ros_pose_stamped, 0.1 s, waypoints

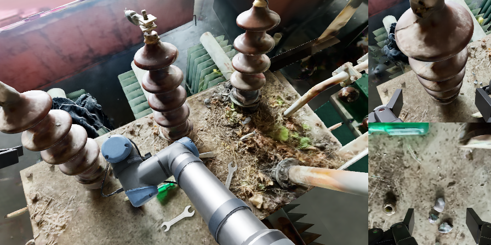R 398 121 43, 0 0 -100, -43 90 0, 65. L 374 345 433, 49 2 -87, 1 -100 -2, 87. Camera 250 -44 857, 39 -3 -92, -4 -100 2
right_pose: {position: {x: 0.3976, y: 0.1214, z: 0.0425}, orientation: {x: 0.218, y: -0.976, z: 0.002, w: 0.003}}
right_gripper: {position: 0.0651}
left_pose: {position: {x: 0.3736, y: 0.3447, z: 0.4326}, orientation: {x: -0.968, y: -0.002, z: -0.251, w: 0.010}}
left_gripper: {position: 0.0874}

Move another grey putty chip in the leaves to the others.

right_pose: {position: {x: 0.3940, y: 0.0215, z: 0.0725}, orientation: {x: 0.219, y: -0.976, z: 0.001, w: 0.001}}
right_gripper: {position: 0.0662}
